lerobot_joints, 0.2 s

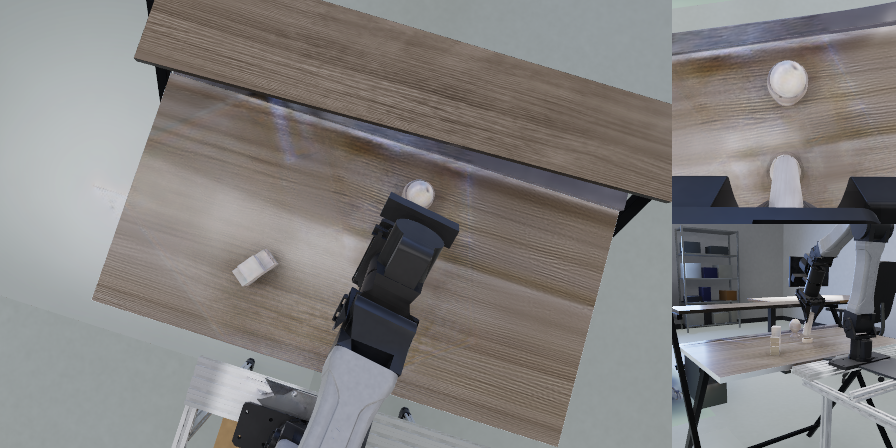R joints -9 82 56 -37 0 0, 299 -49 93, 46 -7 -89, -16 -99 0, 26. Camera 276 18 848, 9 3 -100, 29 -96 0
{"j1.pos": -9.5, "j2.pos": 81.6, "j3.pos": 56.0, "j4.pos": -36.7, "j5.pos": -0.2, "j6.pos": -0.1, "grip.pos": 35}

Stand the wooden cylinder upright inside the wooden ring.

{"j1.pos": -9.4, "j2.pos": 82.0, "j3.pos": 55.7, "j4.pos": -36.2, "j5.pos": 0.0, "j6.pos": 0.3, "grip.pos": 0}
